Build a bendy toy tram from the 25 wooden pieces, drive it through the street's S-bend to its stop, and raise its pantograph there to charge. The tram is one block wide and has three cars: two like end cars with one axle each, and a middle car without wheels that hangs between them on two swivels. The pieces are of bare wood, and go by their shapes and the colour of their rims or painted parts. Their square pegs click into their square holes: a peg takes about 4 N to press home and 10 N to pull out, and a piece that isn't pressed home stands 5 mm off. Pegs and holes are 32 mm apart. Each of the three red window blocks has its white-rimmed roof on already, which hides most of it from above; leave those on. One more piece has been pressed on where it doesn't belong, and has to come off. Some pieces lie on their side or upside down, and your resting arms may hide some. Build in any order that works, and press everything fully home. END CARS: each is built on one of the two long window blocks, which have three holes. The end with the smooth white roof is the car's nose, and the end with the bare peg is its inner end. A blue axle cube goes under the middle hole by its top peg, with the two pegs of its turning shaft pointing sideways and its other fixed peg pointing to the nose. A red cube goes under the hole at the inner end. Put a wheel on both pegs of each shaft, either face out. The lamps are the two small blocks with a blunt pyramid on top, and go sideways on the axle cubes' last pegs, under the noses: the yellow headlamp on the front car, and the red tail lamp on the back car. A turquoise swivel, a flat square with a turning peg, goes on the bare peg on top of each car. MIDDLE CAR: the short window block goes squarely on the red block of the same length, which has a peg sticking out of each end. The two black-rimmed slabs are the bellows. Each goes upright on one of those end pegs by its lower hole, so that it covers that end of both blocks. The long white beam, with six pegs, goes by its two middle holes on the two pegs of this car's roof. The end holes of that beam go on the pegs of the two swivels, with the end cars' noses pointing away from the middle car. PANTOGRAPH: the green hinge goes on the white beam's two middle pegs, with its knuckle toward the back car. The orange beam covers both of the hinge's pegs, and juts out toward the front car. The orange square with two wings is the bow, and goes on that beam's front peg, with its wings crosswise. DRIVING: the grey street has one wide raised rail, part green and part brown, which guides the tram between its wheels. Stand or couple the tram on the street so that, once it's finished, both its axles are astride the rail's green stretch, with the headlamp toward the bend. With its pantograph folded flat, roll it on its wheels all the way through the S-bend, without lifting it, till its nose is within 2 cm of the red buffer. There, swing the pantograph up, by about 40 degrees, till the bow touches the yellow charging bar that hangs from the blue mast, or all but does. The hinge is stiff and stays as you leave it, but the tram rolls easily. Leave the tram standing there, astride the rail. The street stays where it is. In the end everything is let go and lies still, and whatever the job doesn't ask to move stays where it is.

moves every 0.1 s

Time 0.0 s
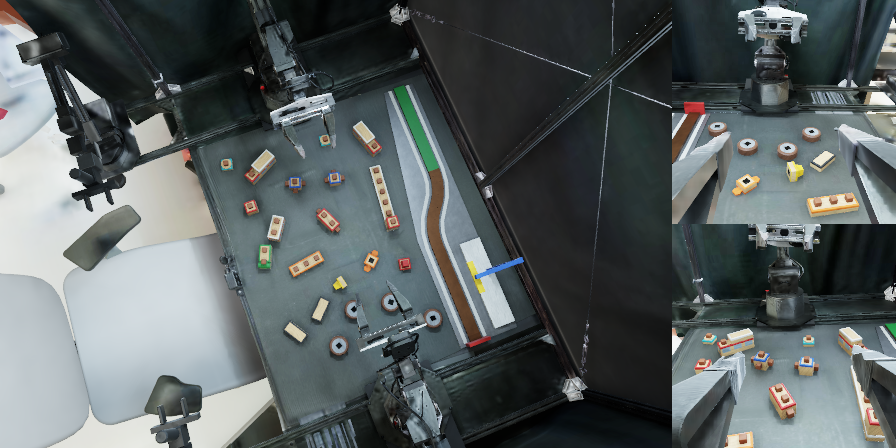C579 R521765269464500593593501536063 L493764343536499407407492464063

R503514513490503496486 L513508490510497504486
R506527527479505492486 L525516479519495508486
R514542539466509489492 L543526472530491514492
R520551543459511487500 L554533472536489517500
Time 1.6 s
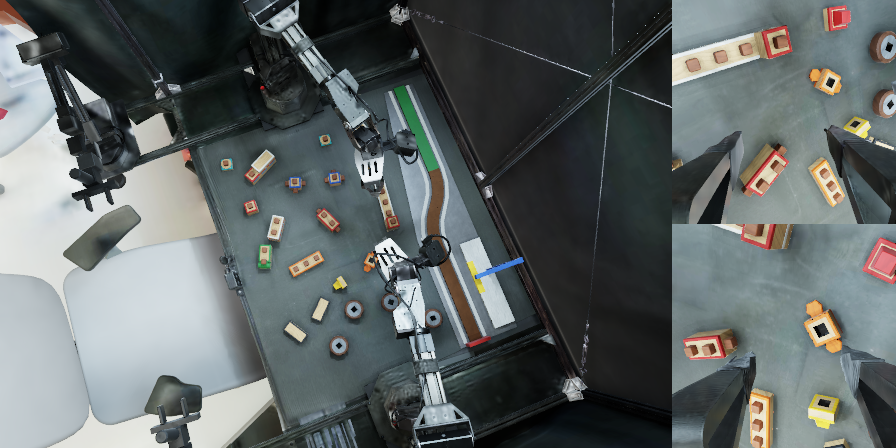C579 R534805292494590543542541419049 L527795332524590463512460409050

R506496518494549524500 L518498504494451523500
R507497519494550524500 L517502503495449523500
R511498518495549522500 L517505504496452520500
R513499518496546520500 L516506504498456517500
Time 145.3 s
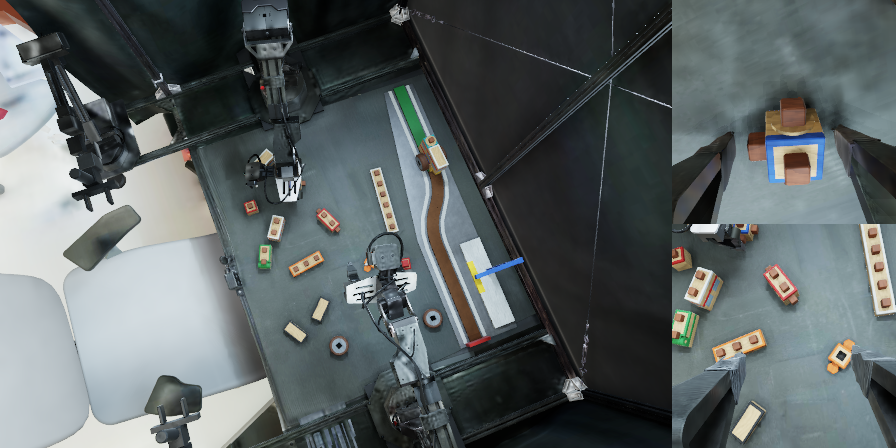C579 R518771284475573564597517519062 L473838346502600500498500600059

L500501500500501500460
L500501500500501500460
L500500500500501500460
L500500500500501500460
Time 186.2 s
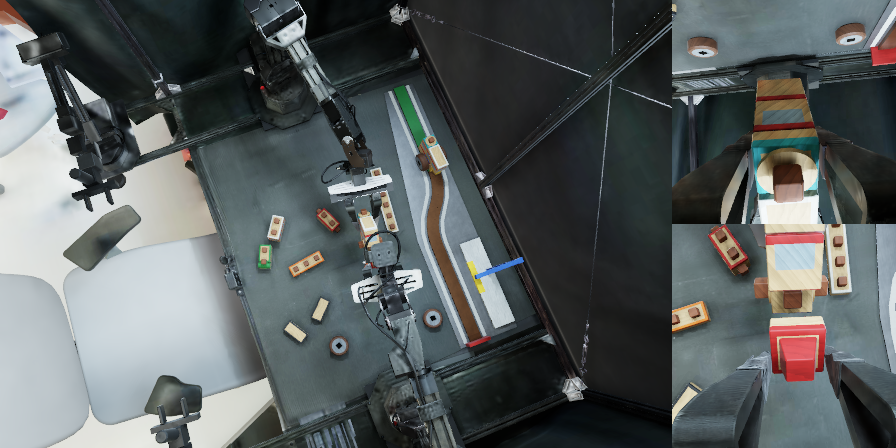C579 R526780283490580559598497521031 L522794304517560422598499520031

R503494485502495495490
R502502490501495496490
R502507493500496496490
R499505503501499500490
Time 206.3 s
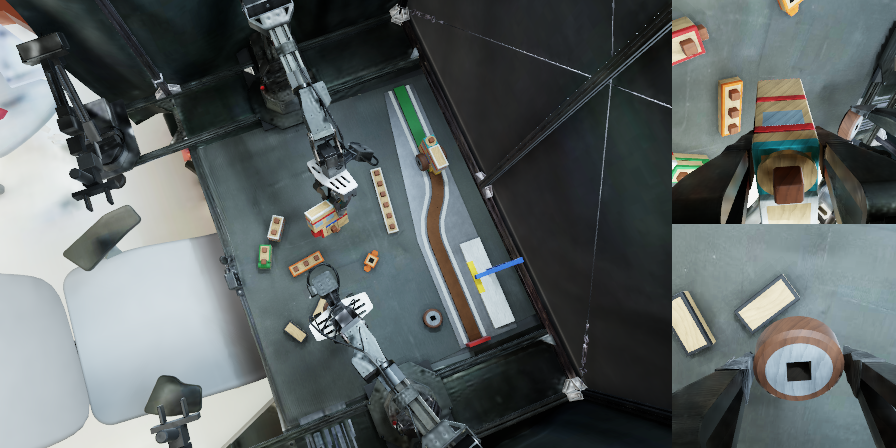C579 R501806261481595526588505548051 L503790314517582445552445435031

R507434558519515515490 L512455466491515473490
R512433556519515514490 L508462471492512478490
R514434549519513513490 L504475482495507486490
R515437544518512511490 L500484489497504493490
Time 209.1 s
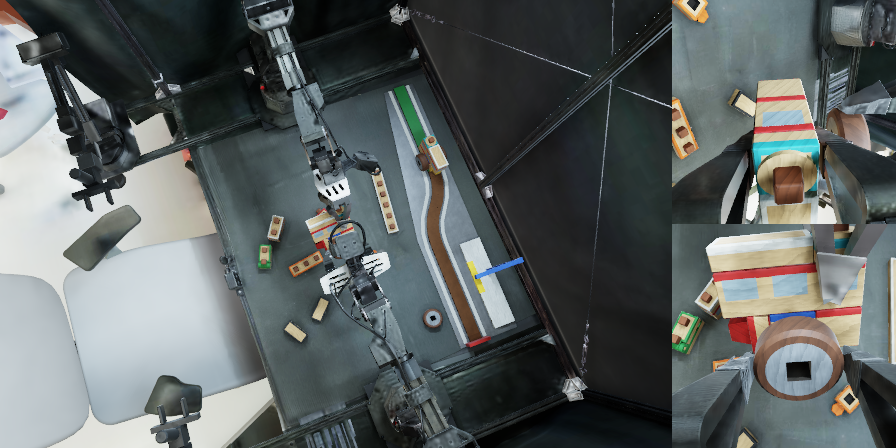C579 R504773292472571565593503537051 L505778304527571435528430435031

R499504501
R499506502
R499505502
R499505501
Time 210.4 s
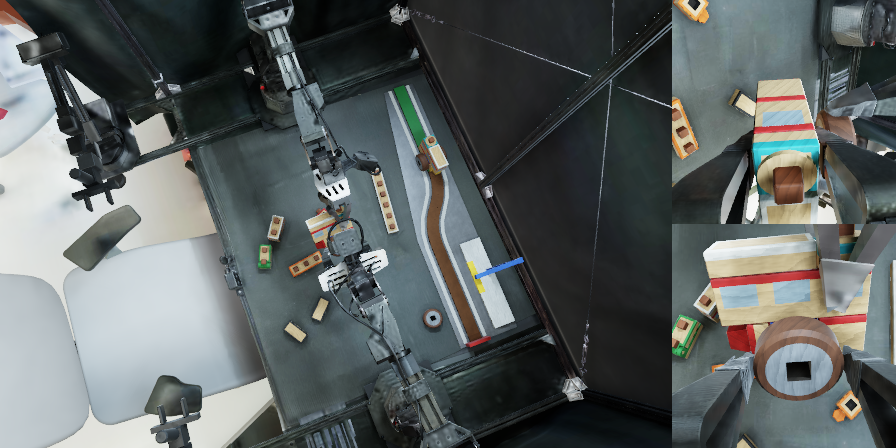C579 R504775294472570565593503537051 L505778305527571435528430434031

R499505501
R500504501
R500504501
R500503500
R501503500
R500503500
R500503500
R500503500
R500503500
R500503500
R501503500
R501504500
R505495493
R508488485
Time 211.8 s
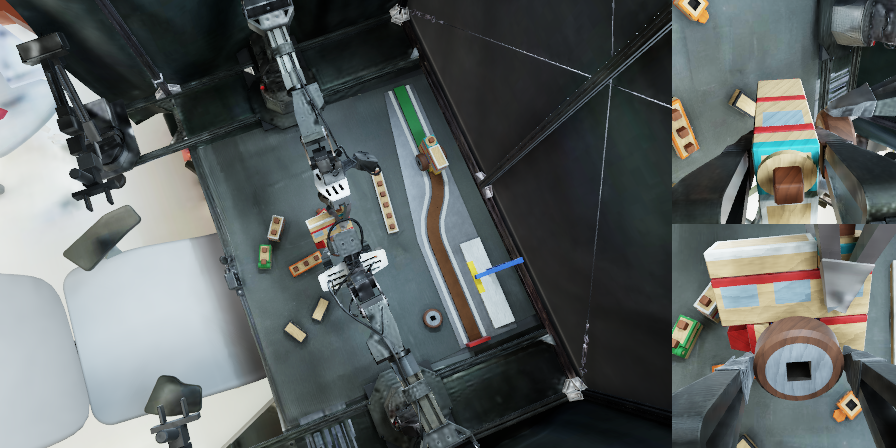C579 R504774293472571565593503537051 L506778304527571435528429435031

R512493482498500498490
R513498481498499498490 L499502501
R511506486497499498490 L500502501
R510510490497500498490 L500502501
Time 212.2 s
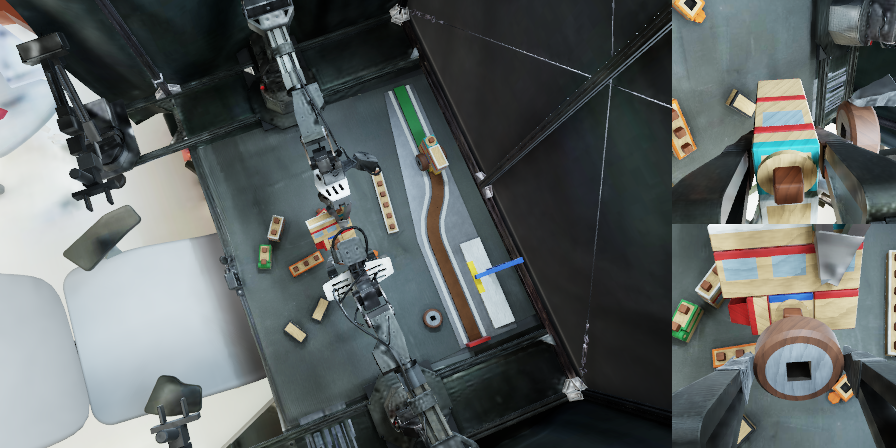C579 R506773289472572564593502538051 L506778304527571435528429435031

R503507500499501499490
R497503508501501500490
R496502507
R498500504
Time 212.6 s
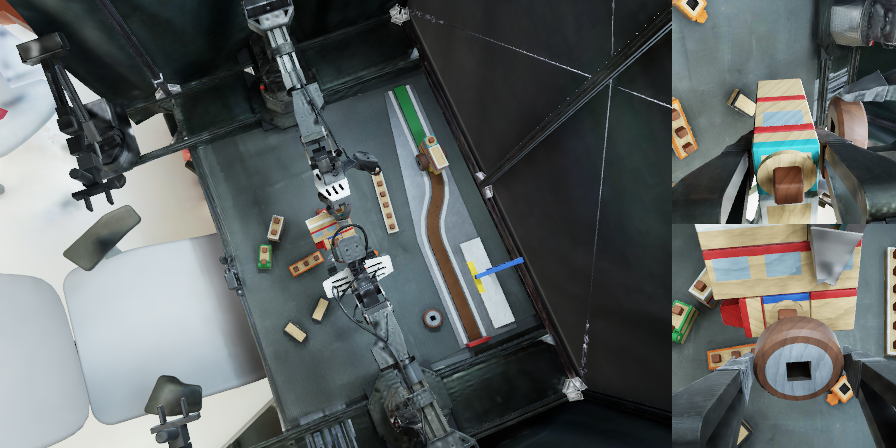C579 R506775290473572564593502537051 L506778304527571435528430435031

R499498501
R499498500
R499498500
R499497500
R499498500
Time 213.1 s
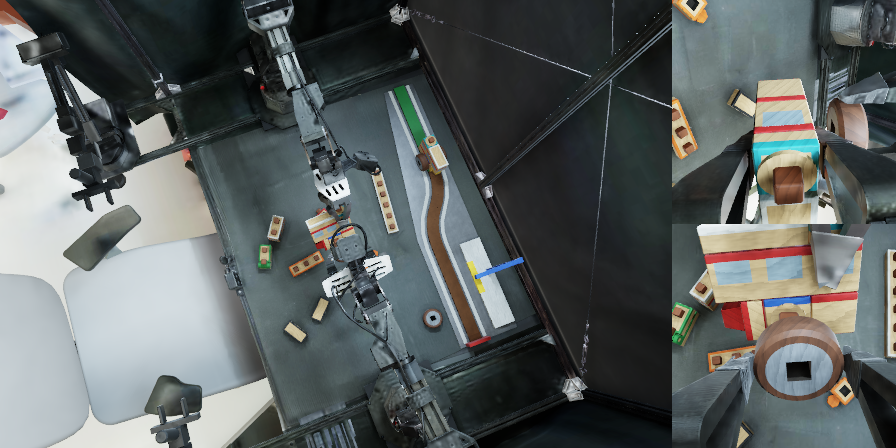C579 R506774291473572564593502537051 L505778304527571435528430435031

hold
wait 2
R498499501
R497498502
R496499503500500501490
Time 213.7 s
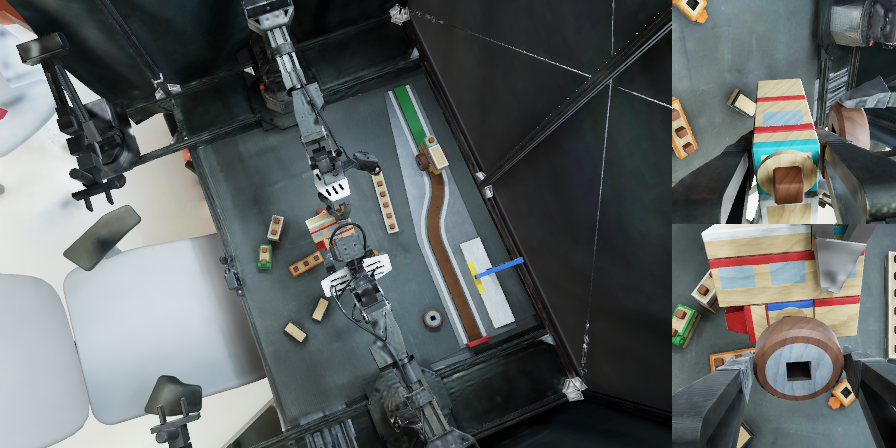C579 R505774291473572564593502537051 L506778304527571435528430435031

R496499504
R498499503
R499499502
R499500502
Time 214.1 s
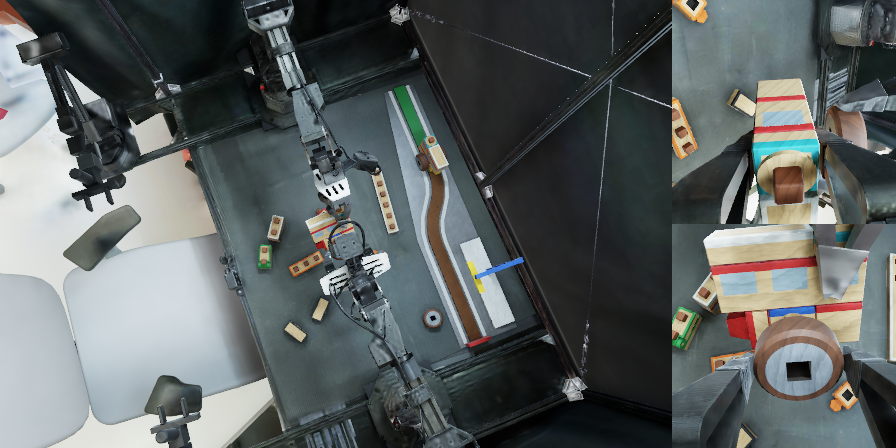C579 R505774292473572564593502537051 L506778304527571435528430435031

R498503504
R498503504
R498503503
R500501502
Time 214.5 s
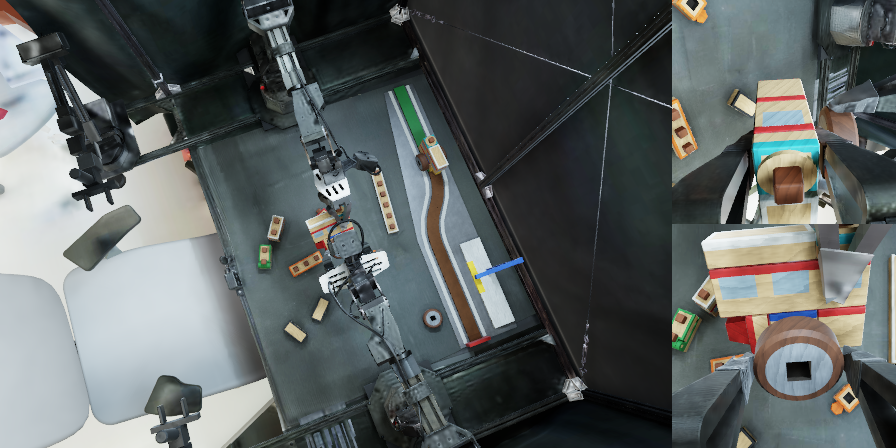C579 R504775293473572564593503537051 L506778304527571435528430435031

R499501502
hold
hold
R500501501
R500501502
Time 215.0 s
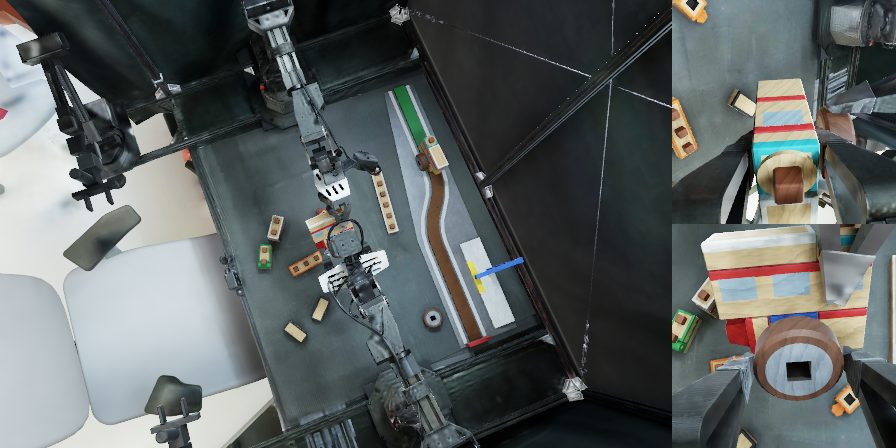C579 R504775293473572564593503537051 L506778304527571435528430435031

R500501502
hold
R499502502
R499502503
R499502502
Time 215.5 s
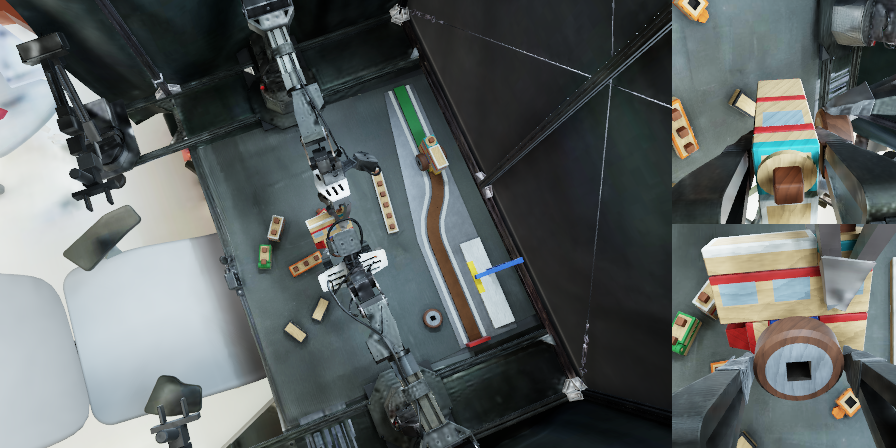C579 R504775294472571564593503537051 L505778304527571435528430434031

R500502501
hold
hold
R500503501 L501497500499499499490
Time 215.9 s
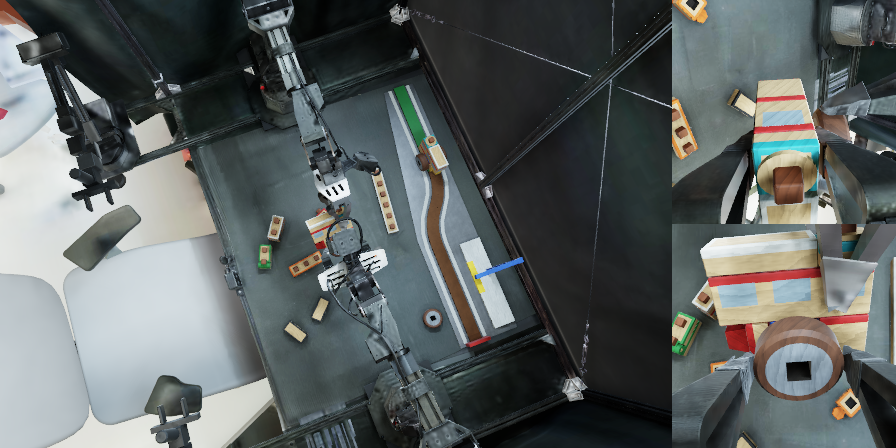C579 R503776294472571564593503537051 L506778304527571435528430435031

R499505502 L501494498498499500490
R499506503 L502492497497499499490
R499506502 L502493498
R500506502 L502490496496499499490
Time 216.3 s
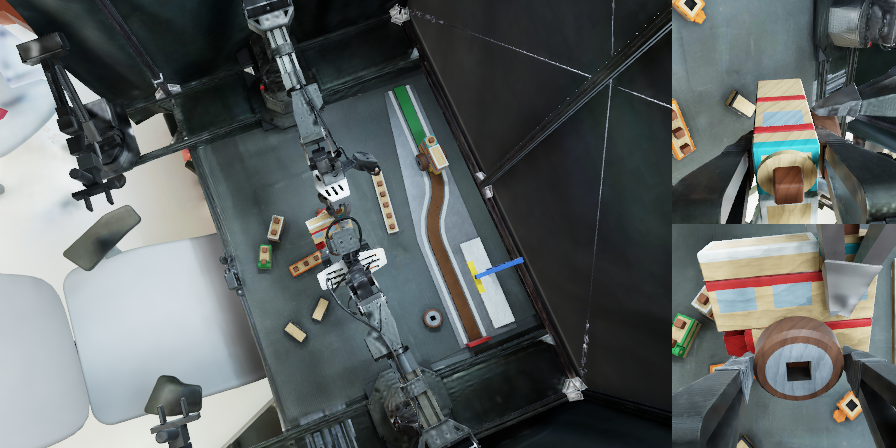C579 R503776295472571564593503537051 L506778304527571435528429435031

R500507501 L503488496495499500490
R500507501499501500490 L504487495495499500490
R500507501 L503487495494499500490
R501506501 L503487495495499499490
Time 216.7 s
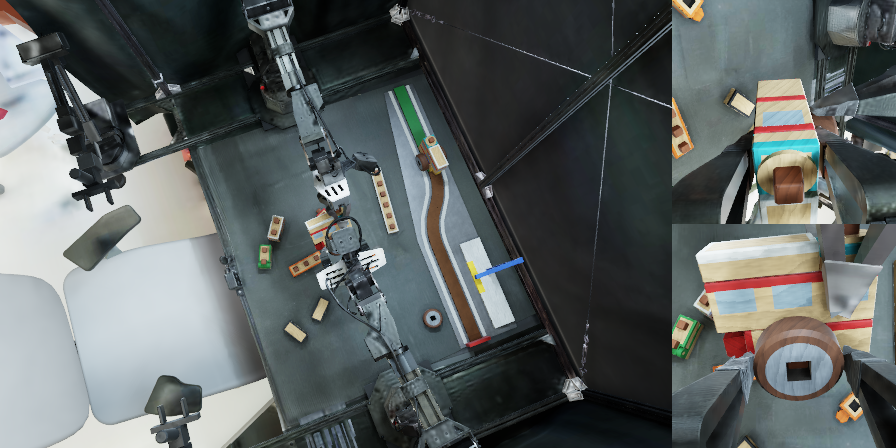C579 R503776295472571564593504536051 L505778304527570434529429436031

R501506501 L503487495495499499490
R501505501 L503490497496499499490
R501504501 L502492498497500499490
R501503501 L502495500499500499490
R500503501 L502497500
R500502501 L501500501501500500490
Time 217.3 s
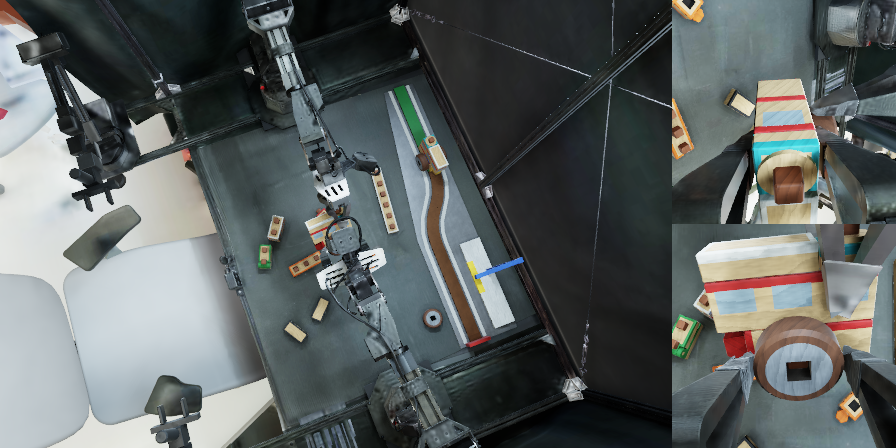C579 R503776295472571564593504536051 L505778304527570434528429435031

R501501501500500500490 L500502503502501500490
L500501502
R502499498
R503497496
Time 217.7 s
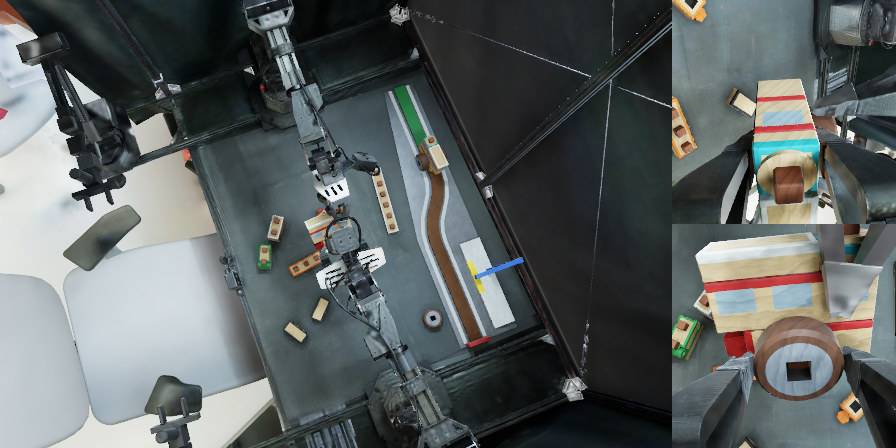C579 R502776295472571564593504536051 L505778304527571435528429435031

R503497496 L501501501
R503498496 L501502502
R503499497 L500503502
R503499497 L501503502
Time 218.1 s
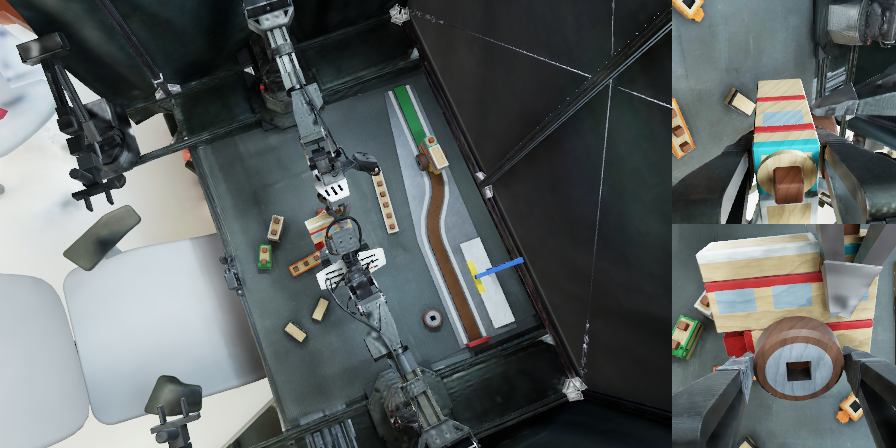C579 R503776295472571564593504536051 L505777304527571434528429435031

R503499497 L501502502
R503499497 L500502502
R503499497 L500503502
R502499497 L500502502
R503500498 L500502502
R502499497 L500502502
R502500497 L500503502
R502499497500500499514 L500503502
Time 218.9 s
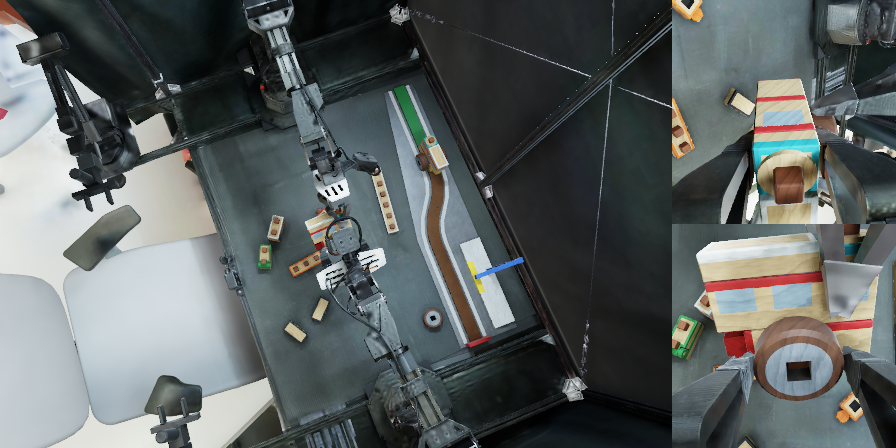C579 R503776295472571565593504536051 L505777304527570434528429435031

R502499497500500499512 L500502502
R502499497500500500510 L500502502
R501502499
R501503500
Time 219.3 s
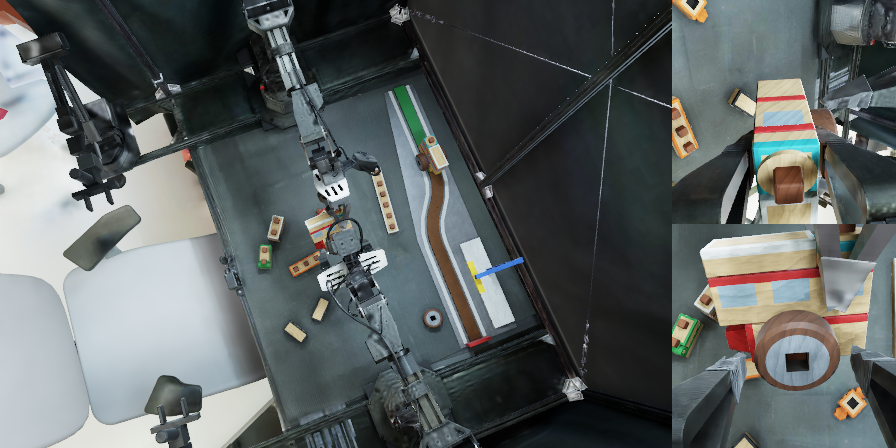C579 R503775294472571565593503536061 L505778304527571435528430434031

R501503500
R500502500
R503494494 L489498506501501501490
R505486488 L477495511502503501490
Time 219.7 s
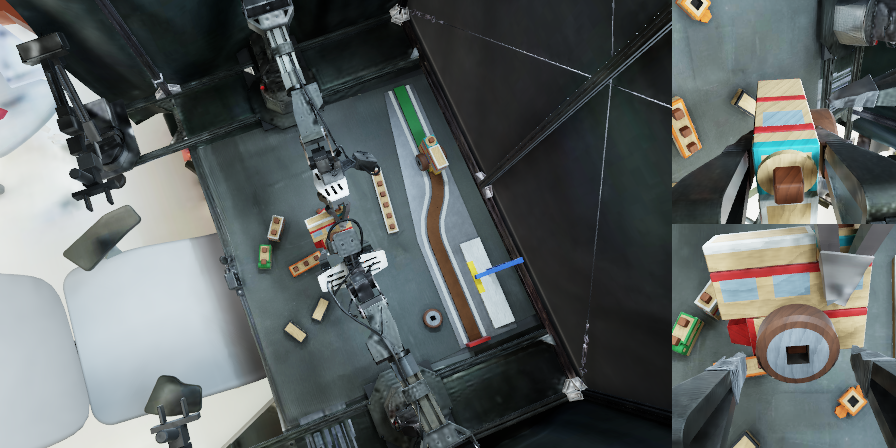C579 R504775293472571564593504536061 L504778305526572436528431433031

R513494485497502499500 L471494514502504502490
R519507485493503498500 L470495514502505502490
R532532484487506497500 L482497510501503502490
R541550483482508496500 L490499505
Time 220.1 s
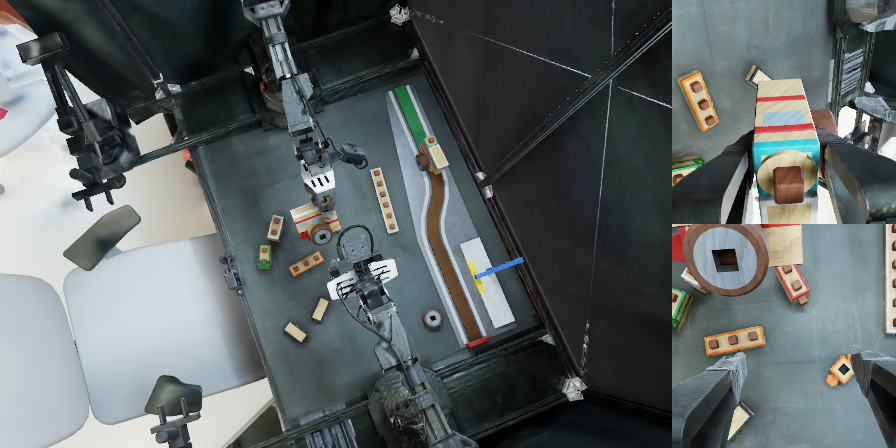C579 R511779287477578558595505532061 L497777309522574436526433431031

R546563478477509496500 L496499501
R546568474475510497500 L497499500
R543569467474511499500 L496499500
R541568460473511500500 L497499500
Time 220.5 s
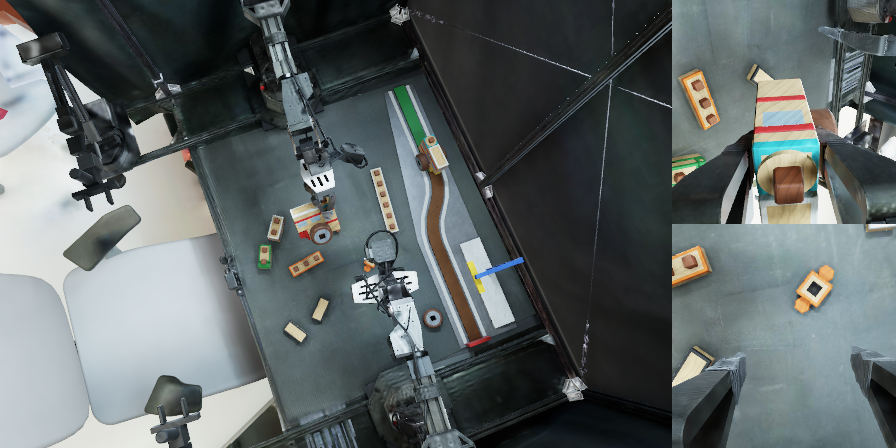C579 R527801277485592536598509518061 L496777310522574436526433431031

R537565452472511503500 L497499500
R535561446471512505500 L498499500
R531555439471514507500
R527550434471516508500
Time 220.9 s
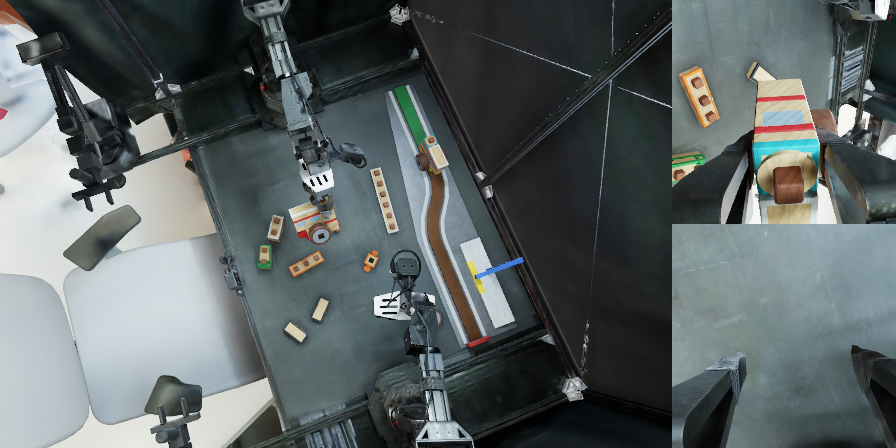C579 R539821258483598507598518498061 L496777310522574436526433431031

R525540439474516507500
R524531445478516506500
R527518465486514501500
R531508483492511496500
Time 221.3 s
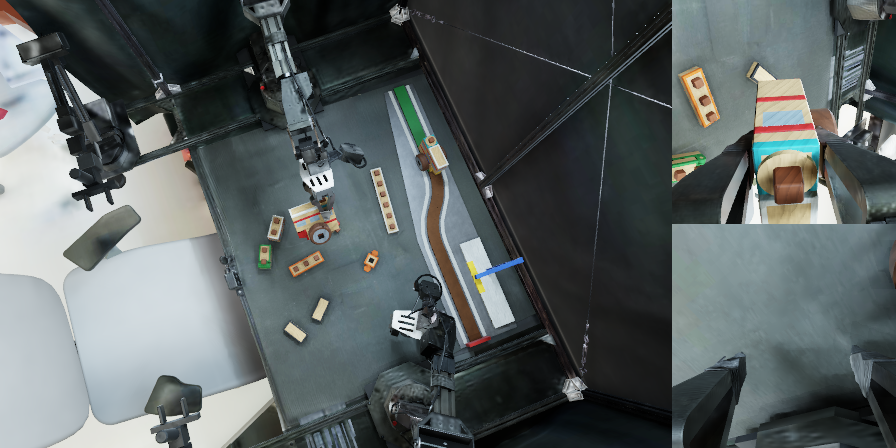C579 R549830243478597490595519476061 L496777310522574436526433431031

R530500498497507493500
R528496506500504492500
R534490517504503488500
R541485524506504485500
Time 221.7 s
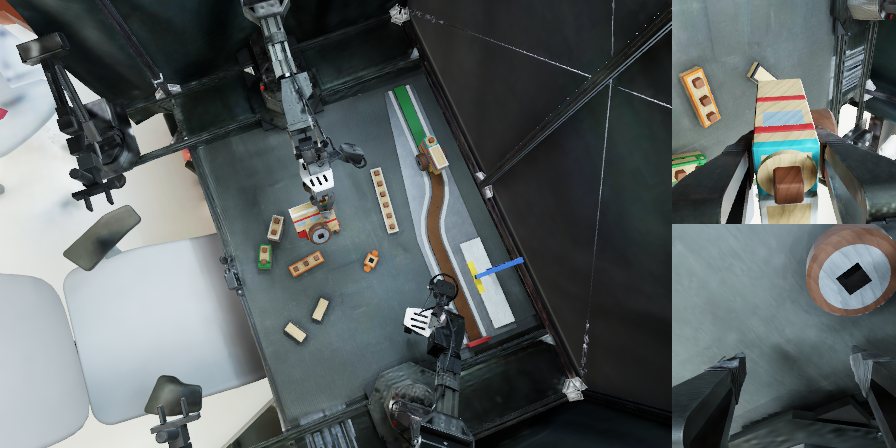C579 R559828245490599492595508470061 L496777310522574436526433431031

R538486524507503486500
R533488521506502488500
R516499513503499494500
R503509509502497499500
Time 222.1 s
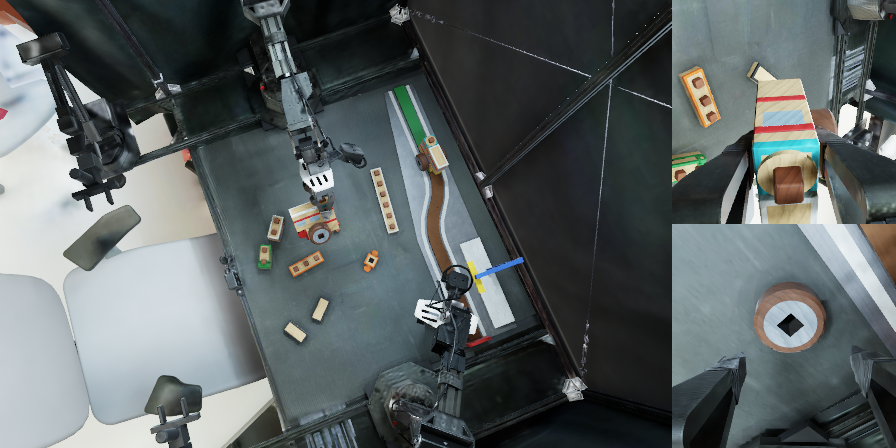C579 R568826251501600499595498469061 L496777310522574436526433431031

R498509505
R498506500
R498503497
R498503497
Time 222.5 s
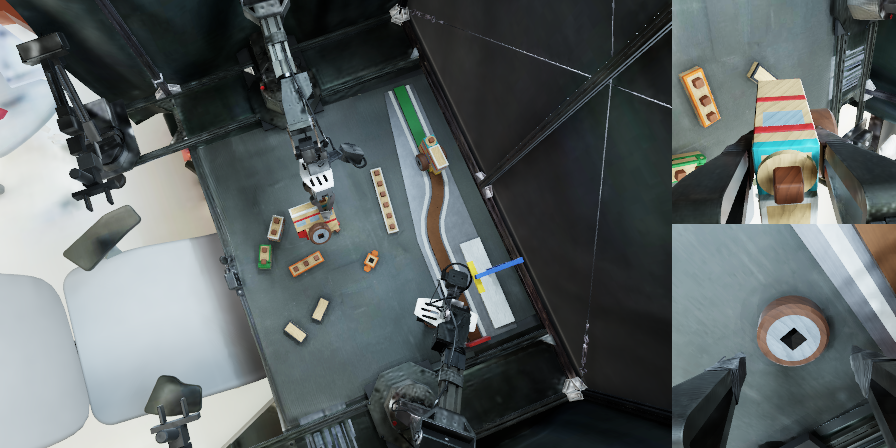C579 R568827253501600501596499470061 L496777310522574436526433431031

R498503497
R498503497
R498502497
R499501498
hold
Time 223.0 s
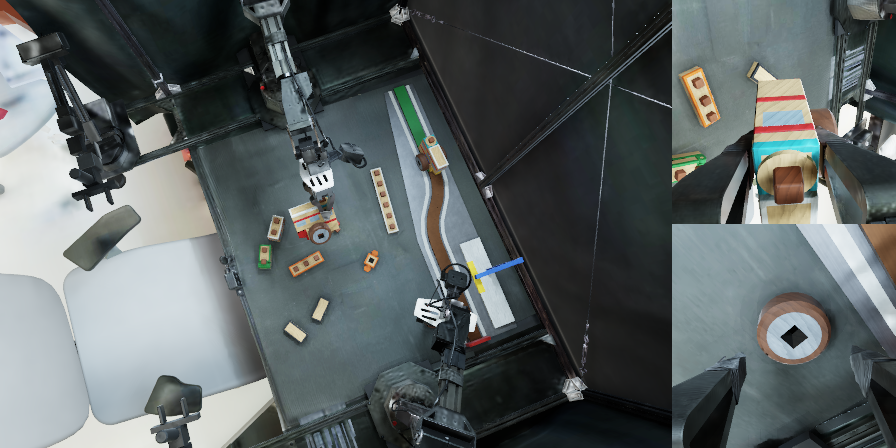C579 R568828252501600499596499471061 L496777310522574436526433431031

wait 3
R500510501
R500521502
R500524502
R500522502
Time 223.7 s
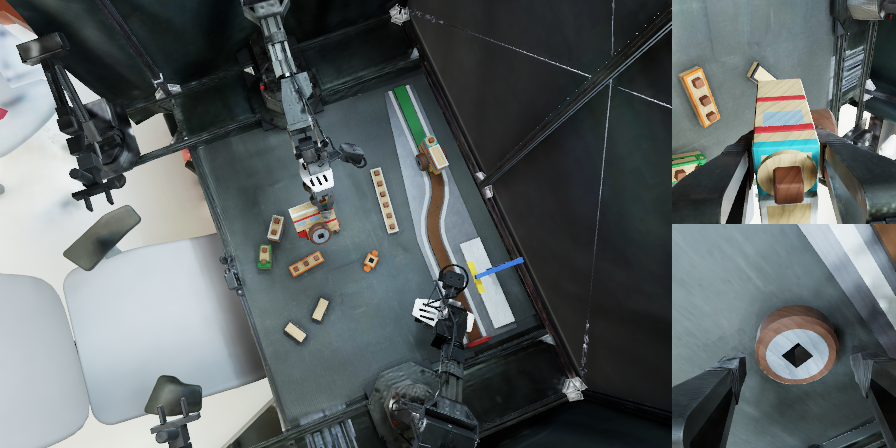C579 R568834252500600499596499471061 L496777310522574436526433431031

R500513501
R500506500
hold
hold
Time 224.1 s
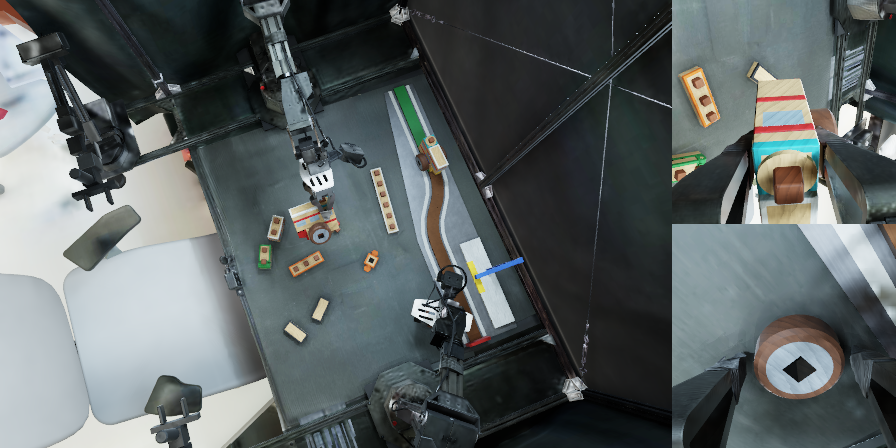C579 R568837252500600499596499471061 L496777310522574436526433431031

R501500501500500500460
R500500500500500500460
R500500500500500500460
R500500501500500500460
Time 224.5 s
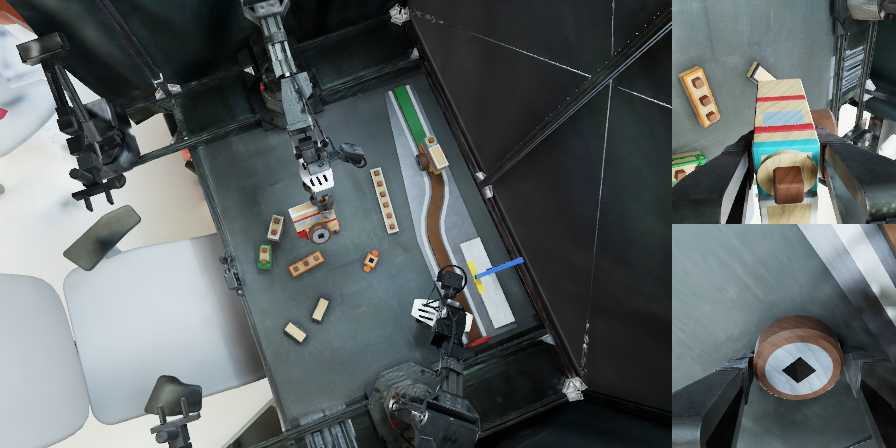C579 R568837252500600499596499471051 L496777310522574436526433431031

R501500501500500500460
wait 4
R500489501 L500502500503510492490
R500477500 L501503499506520484490
R497471500500494499490 L503504499508530475490
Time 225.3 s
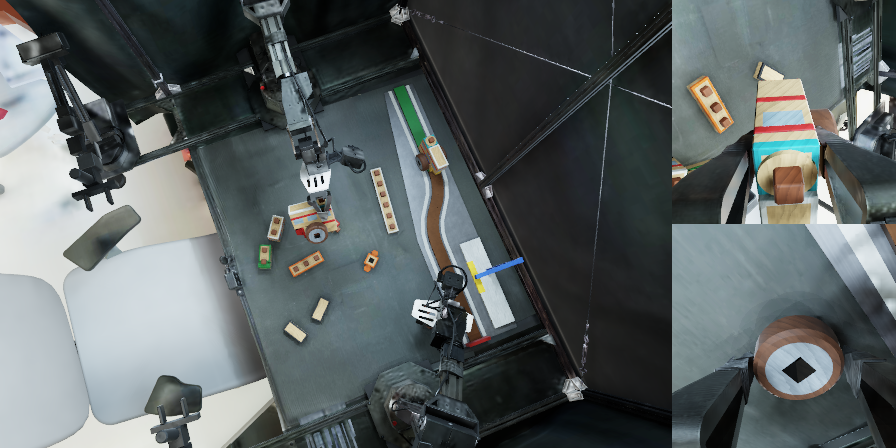C579 R567833251500600497596499472051 L495777310521574436503434425031

R494470499500488497490 L505506498510536471490
R486471495498474494490 L508508498511539468490
R480471491497463491490 L509509498511539467490
R478473488496452487490 L510507498510540467490
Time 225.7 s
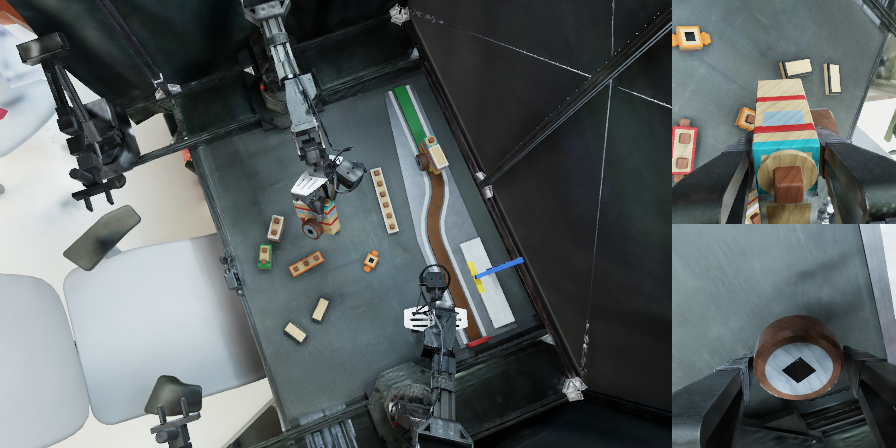C579 R562824249508600495600492506051 L496779310518574435439457433031

R479475485495447485490 L510506497509540466490
R482477486496445484490 L511506497509539466490
R484477489497446484490 L512506496508538466490
R481474502502452487490 L512505496508538466490
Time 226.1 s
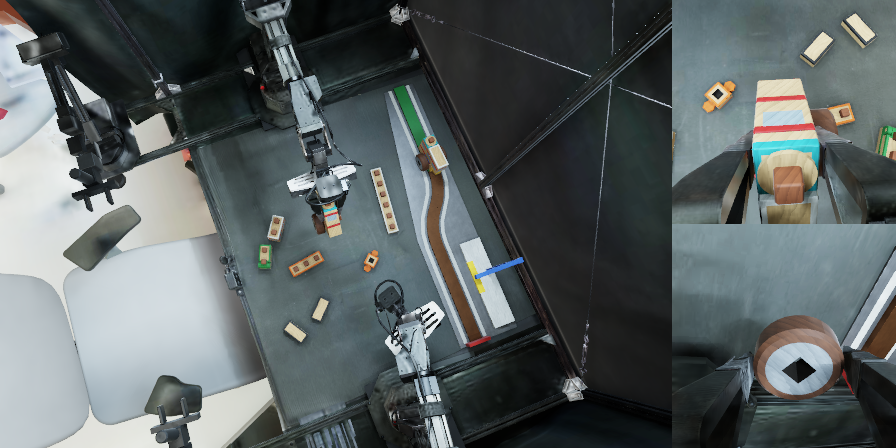C579 R555815246526596504571478567051 L499779309518573434403501475031

R477472512505457491490 L512504495507538466490
R470469524509466499490 L512505495507538466490
R465464534513474506490 L512504494506537465490
R461458545517484513490 L511503494506537465490
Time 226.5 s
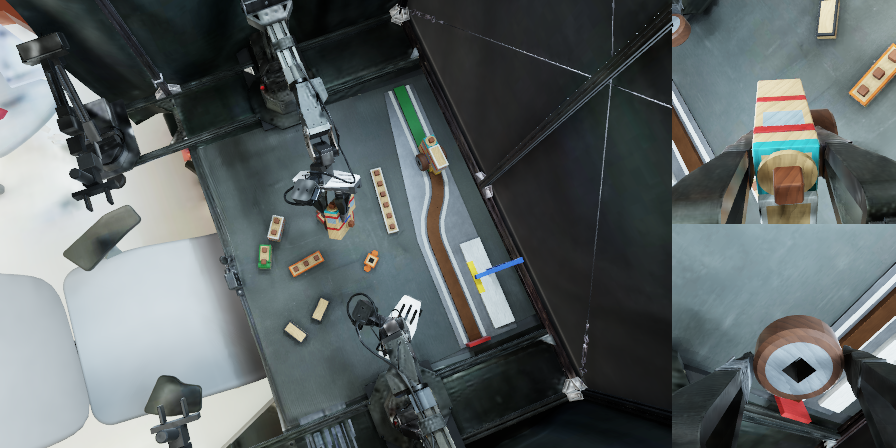C579 R544805254521595524538470587051 L503780307517570431416546527031

R457453552519490517490 L511502494506536465490
R460447556520494519490 L511503494505533468490
R465444557520496520490 L510501494504530470490
R472442555520499519490 L508501495503523477490
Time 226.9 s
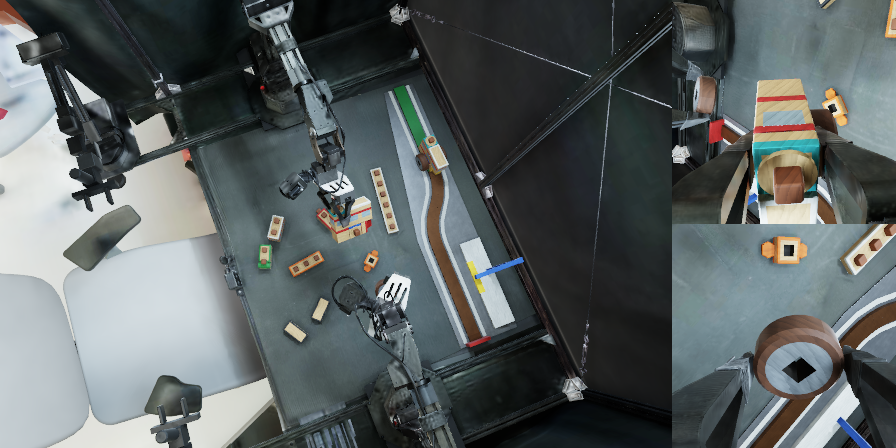C579 R531789272497589545537459583051 L506779306516568428462571559031

R476441553520501518490 L507502496502517483490
R479448544517501516490 L505502497501508492490
R483454537515501514490 L504503499
R483468529511502512490 L503502499
